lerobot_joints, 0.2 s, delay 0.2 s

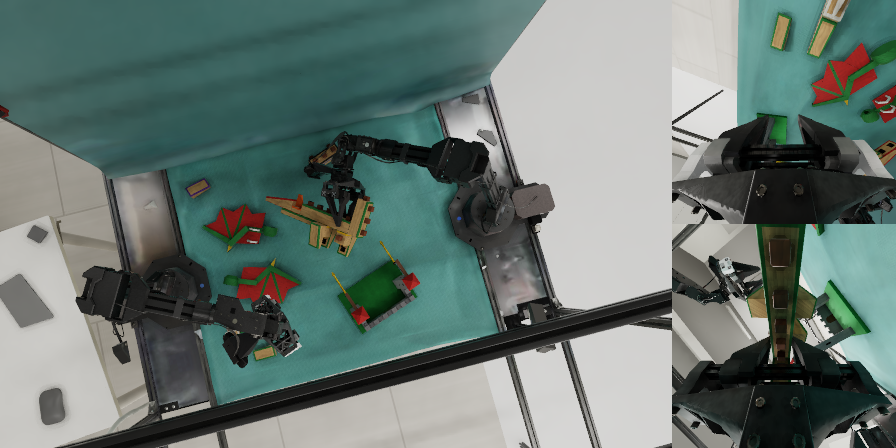R joints -36 26 7 74 97 -4, 59 -42 206, -93 34 -16, -5 -53 -84, 31. L joints -27 -9 23 -3 65 133, -164 164 189, -13 -15 -98, 92 35 -18, 49. Camera -94 22 1495, 12 -4 -99, -24 -97 1
{"right_j1.pos": -35.6, "right_j2.pos": 26.3, "right_j3.pos": 7.2, "right_j4.pos": 74.1, "right_j5.pos": 97.4, "right_j6.pos": -4.5, "right_grip.pos": 47, "left_j1.pos": -27.3, "left_j2.pos": -9.4, "left_j3.pos": 23.1, "left_j4.pos": -3.3, "left_j5.pos": 64.8, "left_j6.pos": 133.0, "left_grip.pos": 74}

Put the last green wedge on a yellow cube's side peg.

{"right_j1.pos": -35.6, "right_j2.pos": 26.3, "right_j3.pos": 7.2, "right_j4.pos": 74.1, "right_j5.pos": 97.4, "right_j6.pos": -4.5, "right_grip.pos": 0, "left_j1.pos": -42.8, "left_j2.pos": 0.8, "left_j3.pos": 29.6, "left_j4.pos": -0.5, "left_j5.pos": 57.3, "left_j6.pos": 130.5, "left_grip.pos": 74}
